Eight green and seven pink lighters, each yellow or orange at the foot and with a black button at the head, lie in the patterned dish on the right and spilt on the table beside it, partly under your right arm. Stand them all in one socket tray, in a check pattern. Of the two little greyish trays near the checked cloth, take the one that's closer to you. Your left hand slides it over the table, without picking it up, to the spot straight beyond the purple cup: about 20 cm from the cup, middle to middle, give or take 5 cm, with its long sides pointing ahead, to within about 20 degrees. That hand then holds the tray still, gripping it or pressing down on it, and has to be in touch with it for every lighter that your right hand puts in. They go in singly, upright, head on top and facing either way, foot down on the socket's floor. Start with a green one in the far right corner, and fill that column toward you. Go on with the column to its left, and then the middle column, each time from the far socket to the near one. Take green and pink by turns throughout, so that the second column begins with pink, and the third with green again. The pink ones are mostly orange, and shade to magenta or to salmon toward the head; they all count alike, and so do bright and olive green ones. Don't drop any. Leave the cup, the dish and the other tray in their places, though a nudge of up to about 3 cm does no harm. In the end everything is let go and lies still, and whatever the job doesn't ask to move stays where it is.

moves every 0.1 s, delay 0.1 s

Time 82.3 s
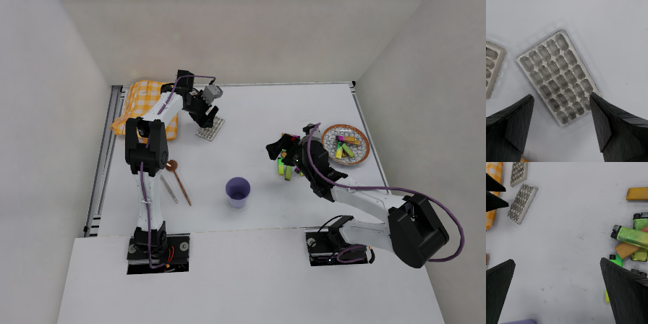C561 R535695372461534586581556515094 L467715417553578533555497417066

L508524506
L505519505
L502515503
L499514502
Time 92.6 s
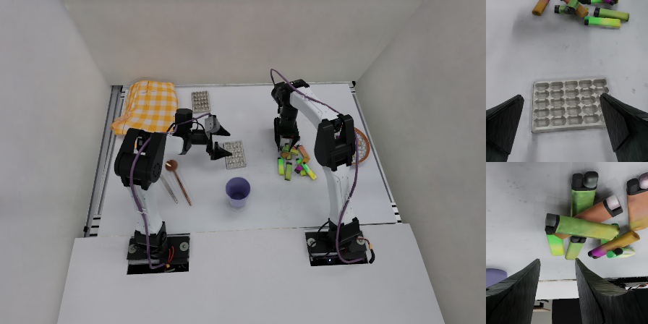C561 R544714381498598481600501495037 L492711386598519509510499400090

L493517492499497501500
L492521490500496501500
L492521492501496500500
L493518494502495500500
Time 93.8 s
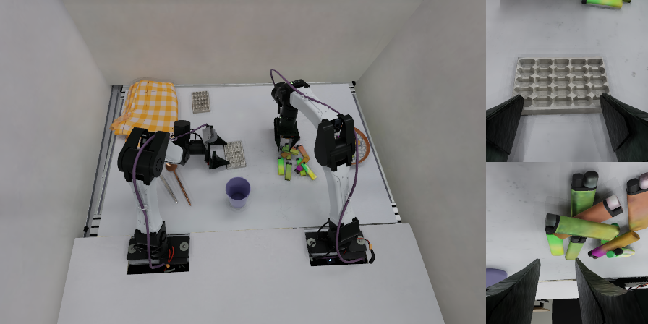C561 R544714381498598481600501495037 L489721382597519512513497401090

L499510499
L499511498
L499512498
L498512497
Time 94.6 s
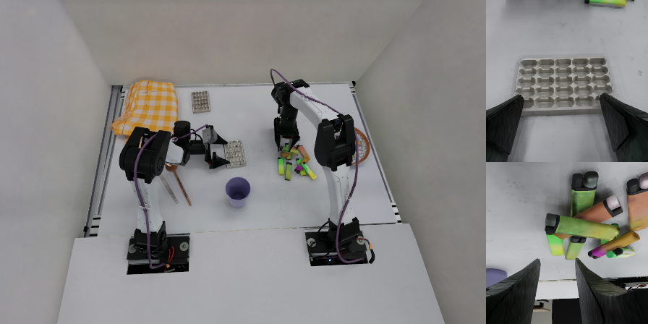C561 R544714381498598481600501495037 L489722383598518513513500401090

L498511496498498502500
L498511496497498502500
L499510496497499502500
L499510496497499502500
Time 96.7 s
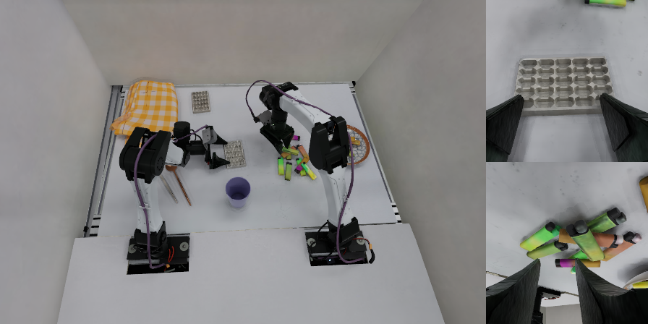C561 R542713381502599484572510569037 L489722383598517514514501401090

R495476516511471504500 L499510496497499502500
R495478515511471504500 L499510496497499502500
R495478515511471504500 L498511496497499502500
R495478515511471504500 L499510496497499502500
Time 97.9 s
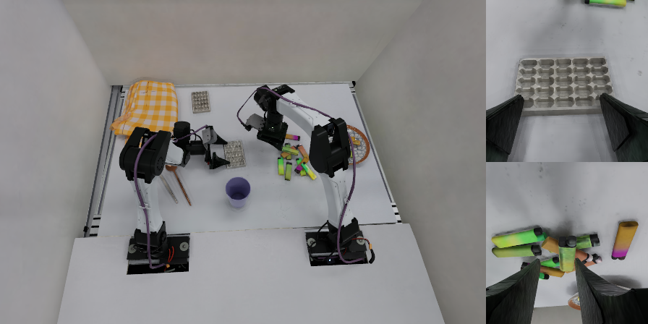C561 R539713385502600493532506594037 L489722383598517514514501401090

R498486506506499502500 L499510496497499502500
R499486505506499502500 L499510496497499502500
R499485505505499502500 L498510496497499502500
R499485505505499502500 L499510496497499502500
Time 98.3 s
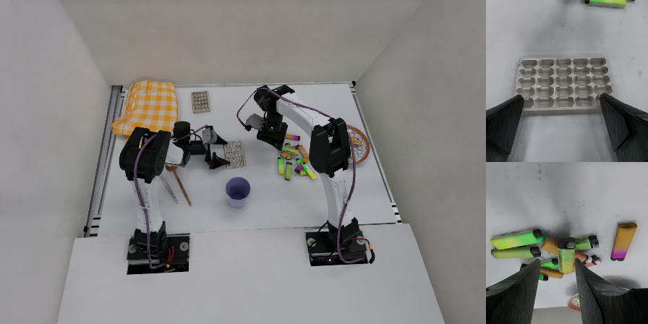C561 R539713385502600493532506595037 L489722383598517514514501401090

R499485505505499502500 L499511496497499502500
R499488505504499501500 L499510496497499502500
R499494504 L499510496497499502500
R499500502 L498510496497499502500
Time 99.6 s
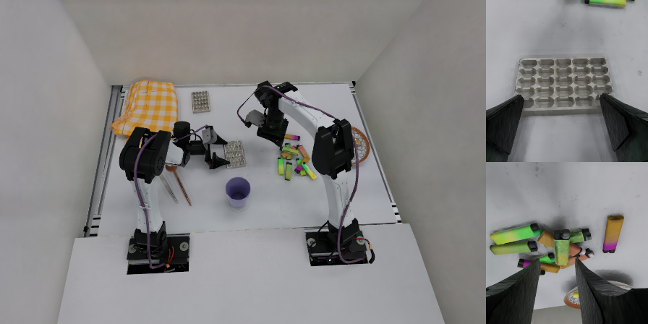C561 R539709387500600499531501595037 L489722383598517514514501401090

R501504499 L499510496497499502500
R501504499 L498510496497499502500
R501504499 L498510496497499502500
R501504499 L499510496497499502500
R501503499 L499510496497499502500
L498510496497499502500
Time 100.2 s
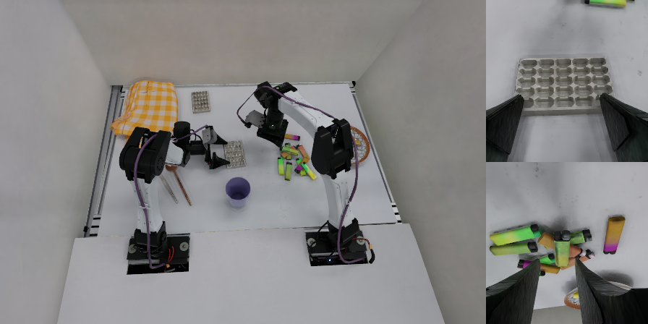C561 R539709387500600498531502595037 L489722383598517514514501401090

L499510496497499502500
L499510496497499502500
R501510501498502498500 L499510496497499502500
R501517502496503496500 L498510496497499502500
R502518503496503496500 L498510496497499502500
R502517502497504496500 L499510496497499502500
R503511501498503497500 L499510496497499502500
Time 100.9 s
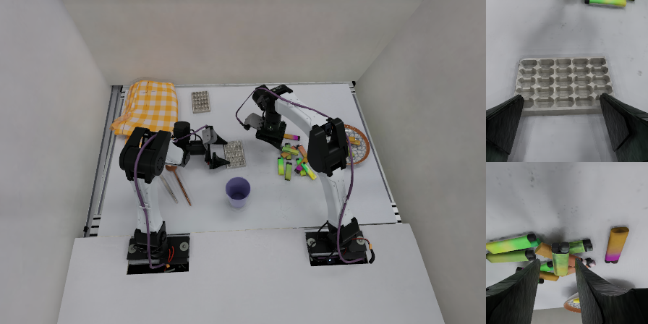C561 R539715387503600494531504595037 L489722383598517514514501401090

R502507502499503497500 L499510496497499502500
R502506502499503498500 L498510496497499502500
R502506502500503498500 L499510496497499502500
R502506500 L499510496497499502500
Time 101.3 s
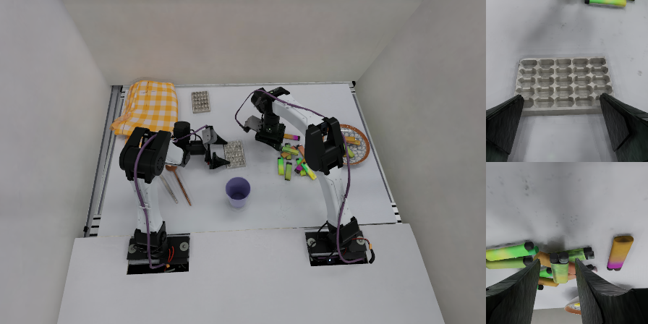C561 R539719388506600492533506594037 L489722383598517514514501401090

R502506501 L499510496497499502500
R501507500 L498510496497499502500
R502509498 L498511496497499502500
R503508497 L499510496497499502500
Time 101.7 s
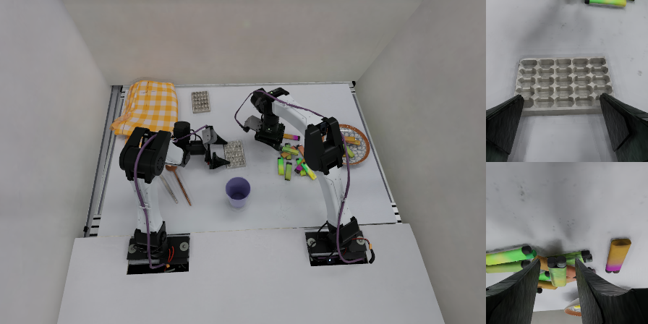C561 R538720389505600494533504594037 L489722383598517514514501401090

R503507496 L499510496497499502500
R503505497 L499510496497499502500
R503505496 L499510496497499502500
R504505496 L498510496497499502500
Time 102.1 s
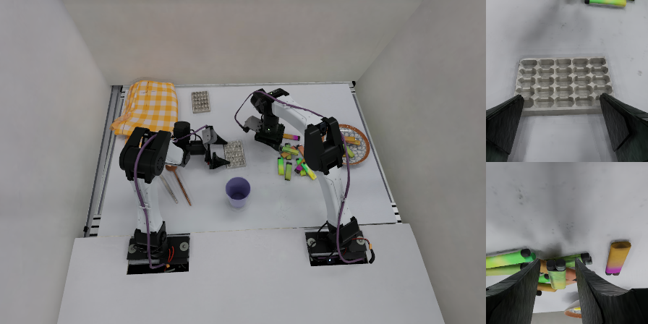C561 R538720389505600494533504594037 L489722383598517514514501401090

R504505496 L499510496497499502500
R503504496 L499510496497499502500
R502502498 L498510496497499502500
L498510496497499502500
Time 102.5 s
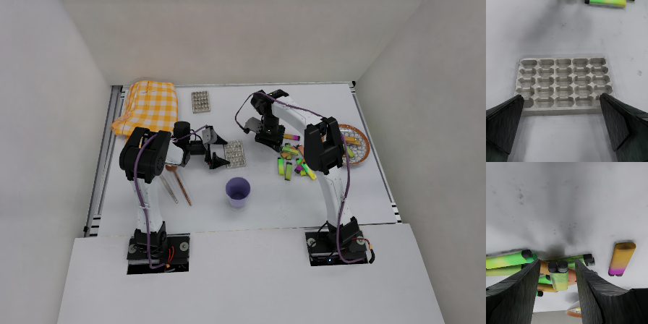C561 R539721388506600493534505594037 L489722383598517514514501401090

L499510496497499502500
L499510496497499502500
R501500500500500500471 L498510496497499502500
R501501500500500500471 L499510496497499502500
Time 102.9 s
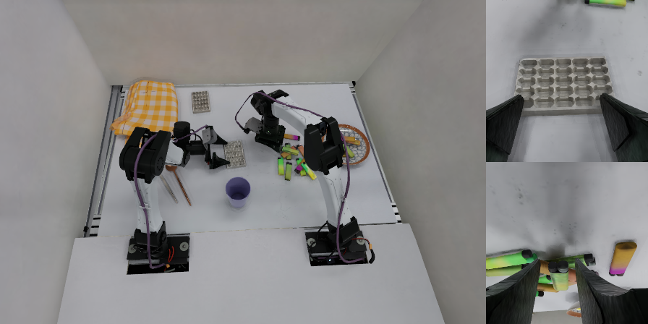C561 R539721388506600493535504594033 L489722383598517514514501401090

R501500500500500500479 L499510496497499502500
R500500500500500500488 L498510496497499502500
R500500500500500500488 L498510496497499502500
R500499500500500501488 L499510496497499502500
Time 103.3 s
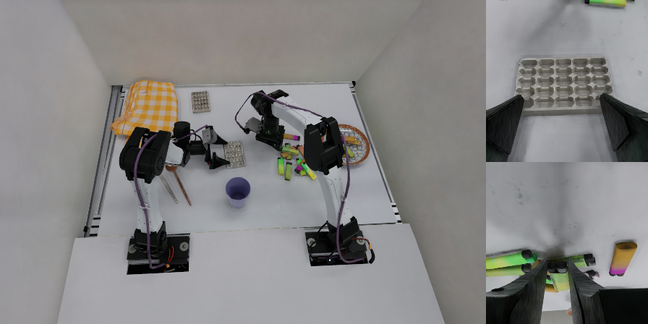C561 R539721388507600493535504594021 L489722383598517514514501401090

R500494500 L499510496497499502500
R500490500 L498510496497499502500
R500476500 L499510496497499502500
R500463500 L499510496497499502500
R499453501 L499510496497499502500
R499449500 L499510496497499502500
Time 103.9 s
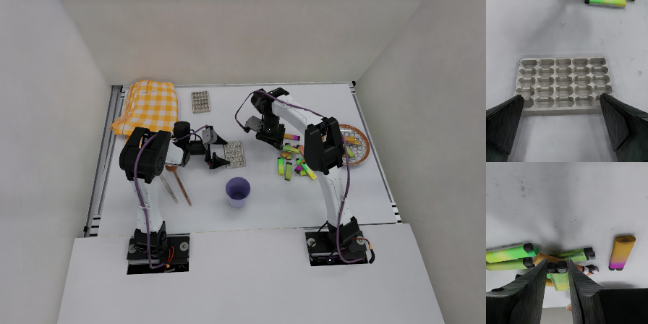C561 R539717388506600493535504594022 L489722383598517514514501401090

R502463496 L499510496497499502500
R503477493497499499490 L499510496497499502500
R504489492496499499490 L499510496497499502500
R502492495 L498510496497499502500
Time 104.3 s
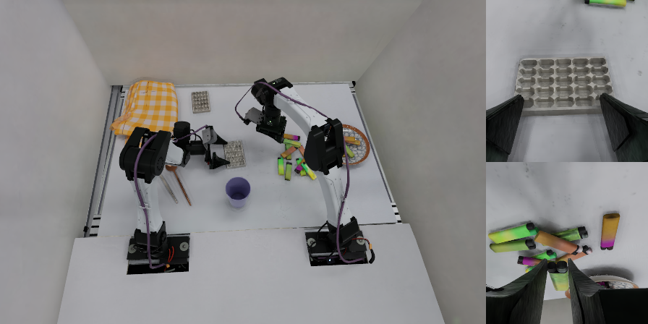C561 R539709389506600494535504594022 L489722383598517514514501401090

R500492498 L498510496497499502500
R499492500 L499510496497499502500
R499493500 L499510496497499502500
R500495500 L499510496497499502500
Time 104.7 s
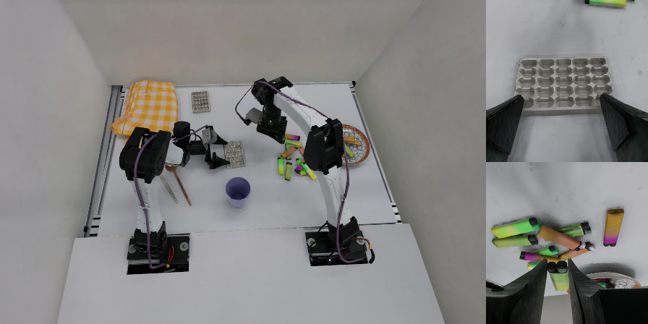C561 R539707388507600493535504594022 L489722383598517514514501401090

R500498499 L499510496497499502500
L499510496497499502500
L498510496497499502500
L499510496497499502500
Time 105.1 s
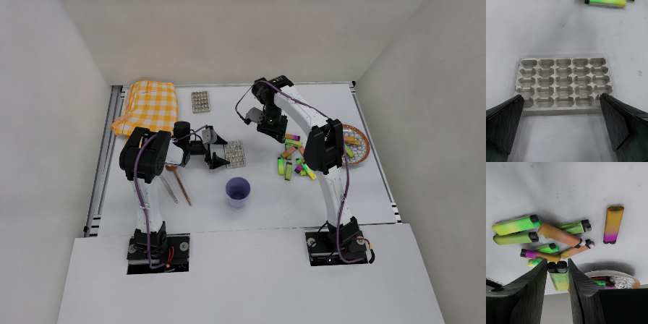C561 R539706388507599492535505594022 L489722383598517514514501401090

R493494502501501508490 L499510496497499502500
R486487502502501515490 L499510496497499502500
R480481503503501523490 L499510496497499502500
R476474504505500527490 L499510496497499502500
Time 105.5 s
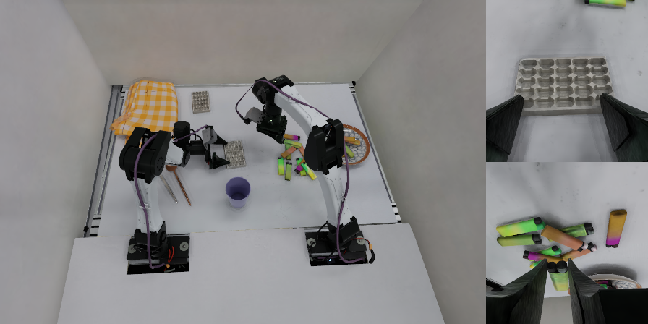C561 R538707387502600490535508593022 L489722383598517514514501401090

R472468504507499530490 L498510496497499502500
R469464503508498531490 L498510496497499502500
R467467503508497532490 L498510496497499502500
R464471503508496532490 L499510496497499502500
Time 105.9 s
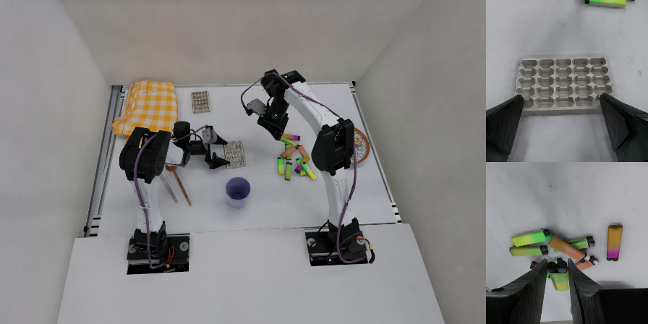C561 R534701388478597493533514593022 L489722383598517514514501401090

R463474503508495532490 L499510496497499502500
R462474504508495532490 L499510496497499502500
R460473506509494533490 L499510496497499502500
R460472507510493533490 L498510496497499502500
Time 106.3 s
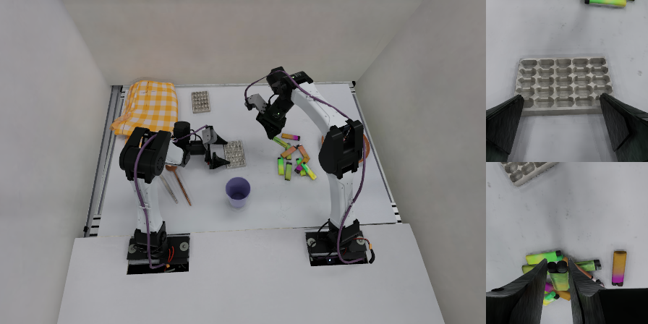C561 R526698388456589493527521594022 L489722383598517514514501401090

R459472506511492533490 L499510496497499502500
R459472506512491533490 L499510496497499502500
R459471506512490533490 L499510496497499502500
R459470507513489534490 L499510496497499502500
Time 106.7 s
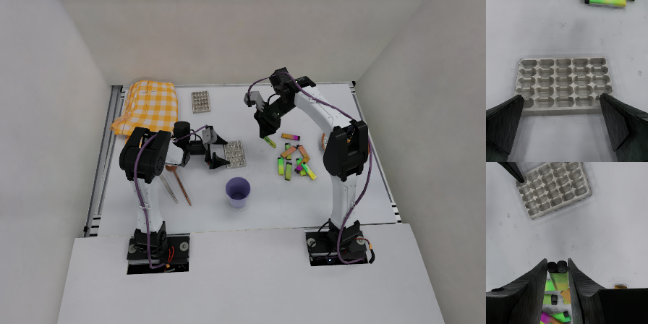C561 R518697388435576493517523596022 L489722383598517514514501401090

R459469506513488533490 L499510496497499502500
R459469505514487533490 L498510496497499502500
R460467504514487533490 L498510496497499502500
R461468503514486533490 L499510496497499502500
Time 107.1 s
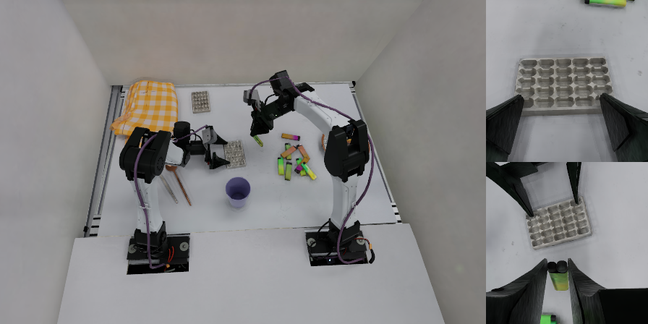C561 R509695390419558491504521598022 L489722383598517514514501401090

R461469501514485532490 L499510496497499502500
R460470500514484531490 L499510496497499502500
R466485500511487524490 L499510496497499502500
R473500498507489517490 L499510496497499502500
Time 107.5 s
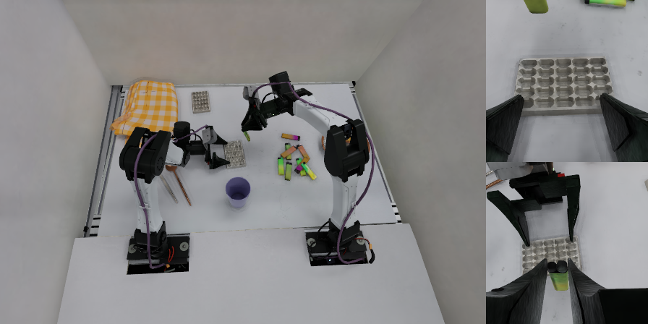C561 R501690392408538488491509599022 L489722383598517514514501401090

R480514497503492510490 L499510496497499502500
R485515495500494507490 L499510496497499502500
R489513493500495505490 L498510496497499502500
R490508492500496505490 L498510496497499502500
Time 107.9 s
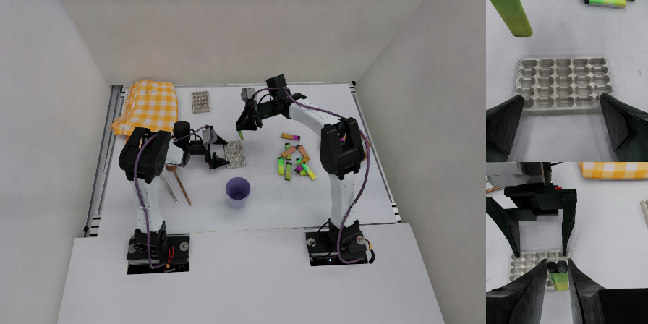C561 R497694394406532485486504599022 L489722383598517514514501401090

R491506491500496505490 L499510496497499502500
R492508491500496505490 L499510496497499502500
R493509491499496504490 L499510496497499502500
R494510492499496504490 L498510496497499502500
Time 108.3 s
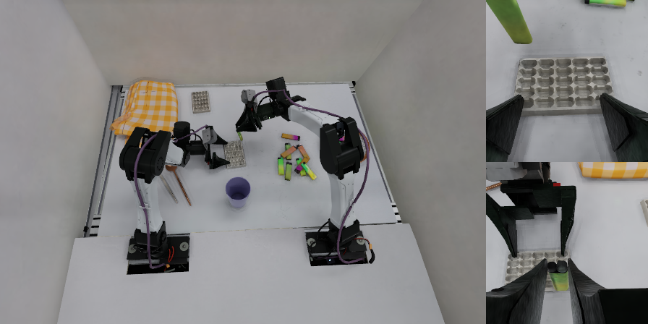C561 R497696394406531486486503599022 L489722383598517514514501401090

R494508492499496504490 L498510496497499502500
R495507492499496504490 L499510496497499502500
R496506493499496504490 L499510496497499502500
R496505493500496504490 L499510496497499502500
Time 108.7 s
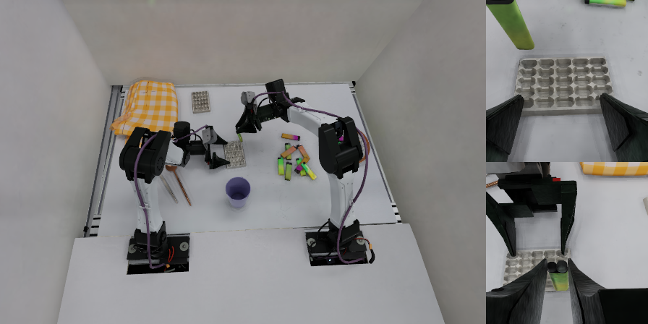C561 R497698394406531485486504599022 L489722383598517514514501401090

R496504493500496504490 L498510496497499502500
R496502493500496504490 L498510496497499502500
R496502493500496504490 L499510496497499502500
R496502493500496504490 L499510496497499502500
R496502493500497504490 L499510496497499502500
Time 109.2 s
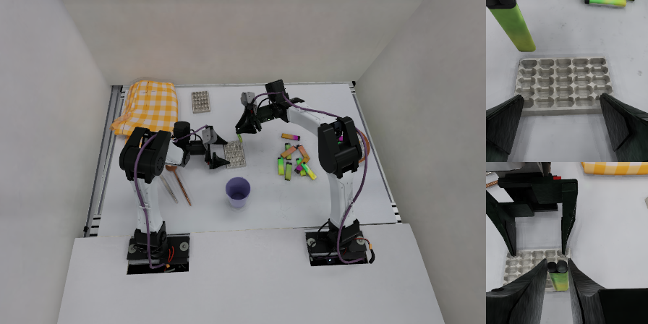C561 R496698394406530484485504599022 L489722383598517514514501401090

R497501494500497503490 L498510496497499502500
R497500496500498502490 L499510496497499502500
R497497498 L499510496497499502500
R497497499 L498510496497499502500
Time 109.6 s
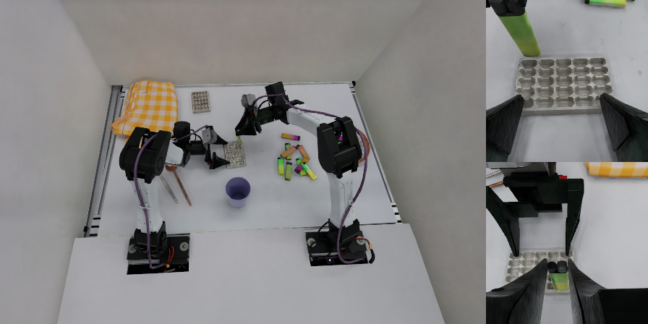C561 R496699393406528482483504598022 L489722383598517514514501401090

R498498499 L499510496497499502500
R498499499 L499510496497499502500
L499510496497499502500
L499510496497499502500
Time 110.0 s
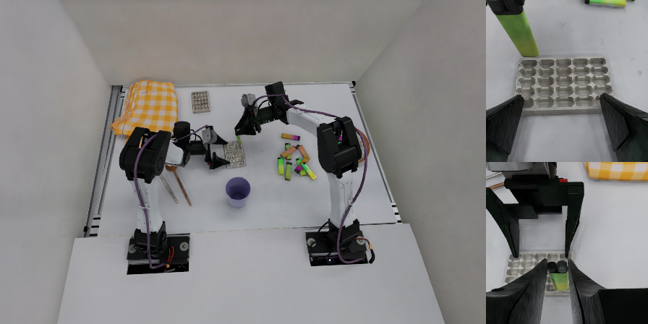C561 R496699393405527482482503598022 L489722383598517514514501401090

L499510496497499502500
L499510496497499502500
L499510496497499502500
L499510496497499502500
R500499501 L499510496497499502500
R499499502500499500490 L498510496497499502500
R499502503 L498510496497499502500
R499504504 L499510496497499502500
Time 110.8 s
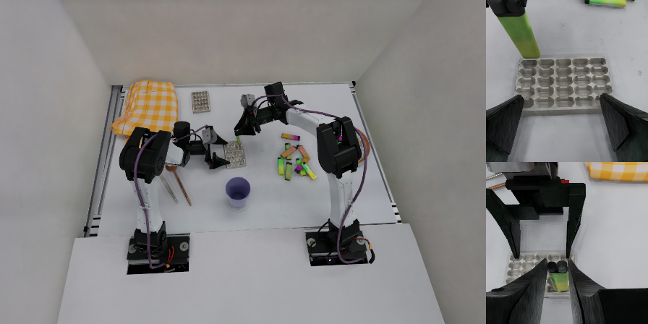C561 R495699392406527481482504598022 L489722383598517514514501401090

R500506503 L499510496497499502500
R500506502 L499510496497499502500
R500502503 L499510496497499502500
R500500502 L498510496497499502500
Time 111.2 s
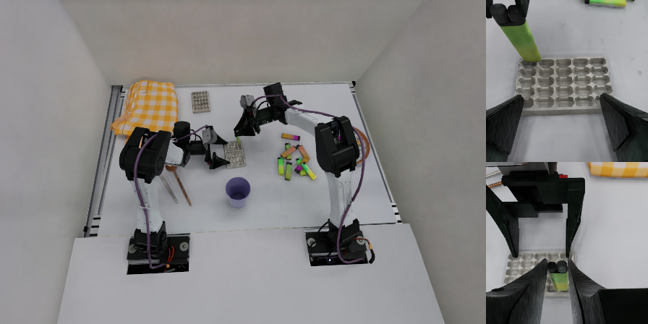C561 R495701393406528481482505598022 L489722383598517514514501401090

R500499502 L499510496497499502500
R500499503 L499510496497499502500
R500499502 L499510496497499502500
R500499502 L499510496497499502500
R500498502 L499510496497499502500
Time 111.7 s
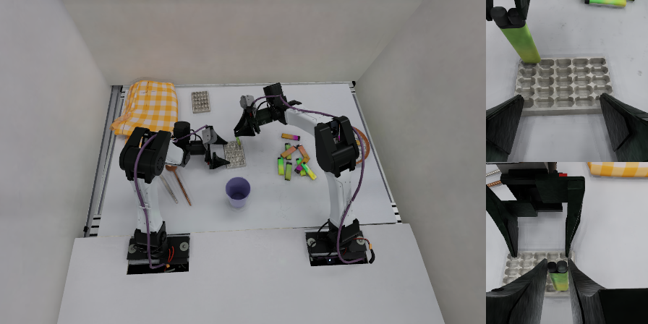C561 R495701393406528481481505598022 L489722383598517514514501401090

R501498502 L499510496497499502500
R501498501 L498510496497499502500
L499510496497499502500
L499510496497499502500
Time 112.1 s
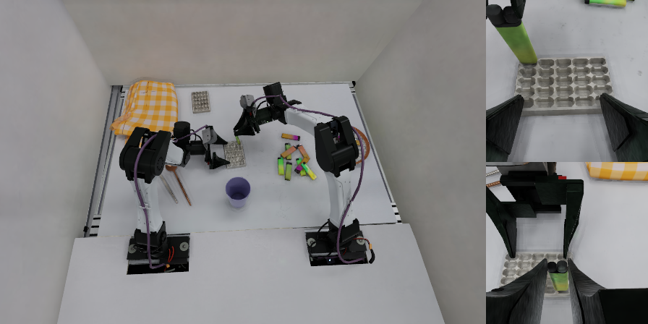C561 R495701393406527481481503598022 L489722383598517514514501401090

L499510496497499502500
L498510496497499502500
L499510496497499502500
R502501501 L499510496497499502500
R502502502 L499510496497499502500
R503503502 L499510496497499502500
R503504502 L498510496497499502500
R503505502 L499510496497499502500
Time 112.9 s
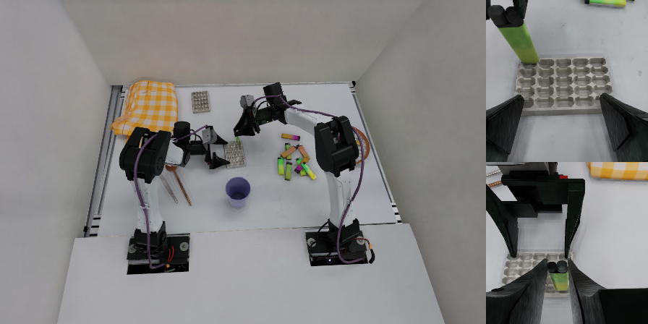C561 R495701393406527480480504598022 L489722383598517514514501401090

R503505502 L499510496497499502500
R502505501 L499510496497499502500
R501506501 L499510496497499502500
R500506500 L498510496497499502500
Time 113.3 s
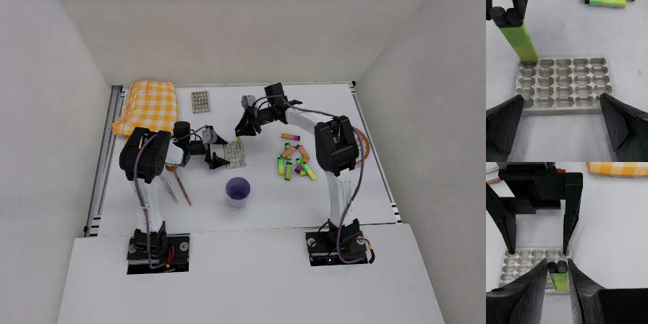C561 R496702394406527481481504598022 L489722383598517514514501401090

R499507500 L498510497497499502500
R499507500 L499510496497499502500
R498507500 L499510496497499502500
R498507500 L499510496497499502500
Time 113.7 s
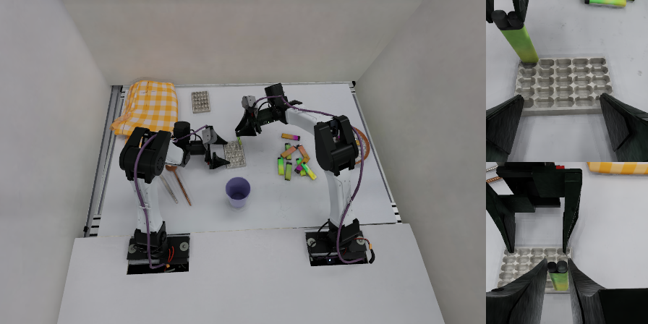C561 R496703394406527481481504598022 L489722383598517514514501401090

R497507500 L499510496497499502500
R497506500 L498510496497499502500
R498506499 L498510496497499502500
R498506499 L499510496497499502500
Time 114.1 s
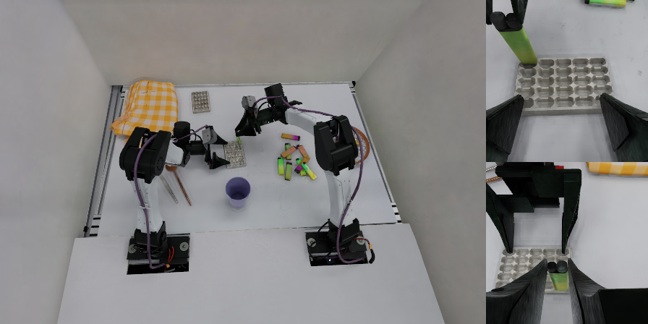C561 R496703394406527481481503598021 L489722383598517514514501401090

R498506499 L499510496497499502500
R498506499 L499510496497499502500
R499506498 L498510496497499502500
R499506498 L498510496497499502500
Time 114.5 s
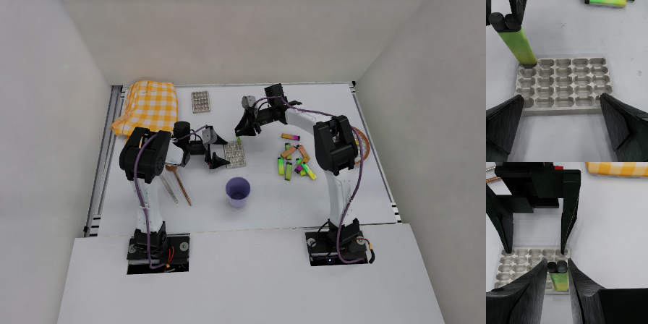C561 R496703394405526481481503598021 L489722383598517514514501401090

R499506498 L499510496497499502500
R499506499 L499510496497499502500
R500505499 L499510496497499502500
R501503500 L499510496497499502500
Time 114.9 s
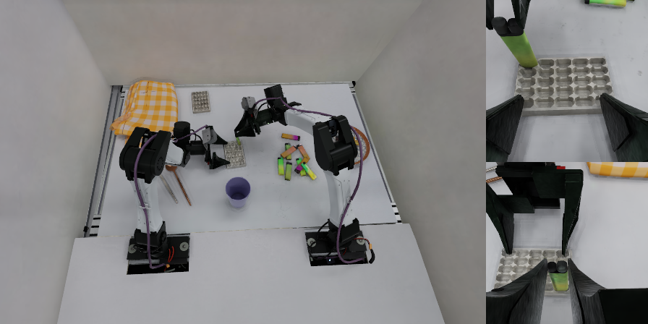C561 R496704394405526480480503598021 L489722383598517514514501401090

L499510496497499502500
L498510496497499502500
R501500500500501499514 L498510496497499502500
L499510496497499502500
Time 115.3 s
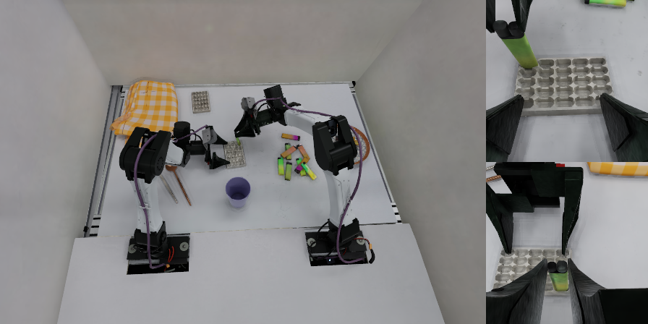C561 R495704394406526480480503598022 L489722383598517514514501401090

L499510496497499502500
R500495500500500500493 L499510496497499502500
R500492500500499501492 L499510497497499502500
R500490500500499501493 L498510496497499502500
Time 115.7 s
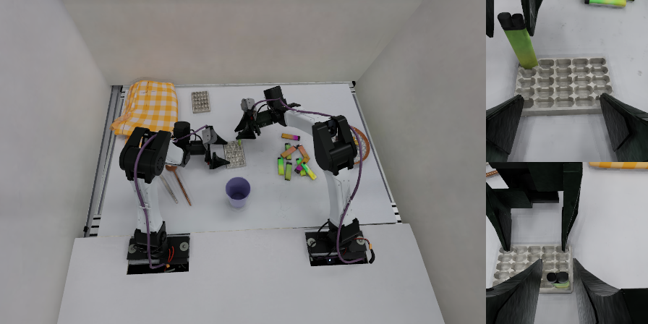C561 R496706394406528481482504598030 L489722383598517514514501401090

R501485501 L498510497497499502500
R502479503 L499510496497499502500
R507470505503499502500 L499510496497499502500
R512461507504499503500 L499510496497499502500
